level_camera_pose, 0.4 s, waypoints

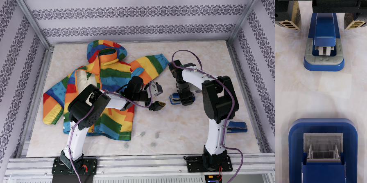R 242 936 502, 27 96 3, 17 -2 -98, 75. L 110 900 478, 91 39 16, 18 -1 -98, 84. Camera 953, -1 87 49, 100 1 0
R561734375527596503517498402075 L527725370591539516518499402084

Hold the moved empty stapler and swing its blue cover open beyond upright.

R559730374514599501518499402075 L535730372591539517518499402084
